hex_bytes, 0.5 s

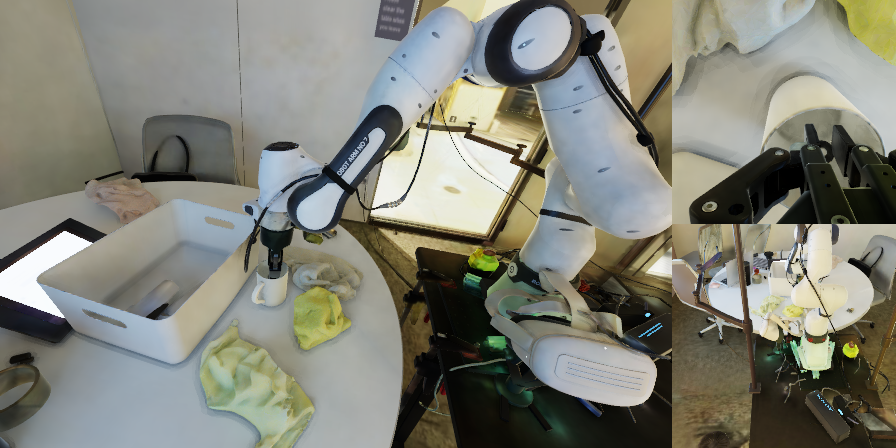R -91 510 528, -2 100 -2, 17 -1 -99, 17. Camera 594, 7 53 85, 99 -14 0

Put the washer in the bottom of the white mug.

7FC7F7800800800800FFF
